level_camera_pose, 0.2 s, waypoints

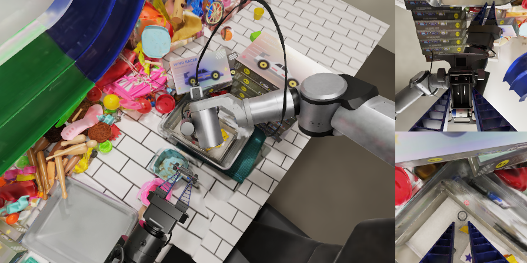R 6 718 330, -9 84 53, 99 1 16, 24. L -31 558 68, 51 0 86, -86 -1 51, 36. Camera 771, 1 94 34, 100 -1 0
R501679333491584553599501516024 L492640267551500586414499551036

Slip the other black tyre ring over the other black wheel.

R502684332490584553598500517023 L492640267551500586414499551000
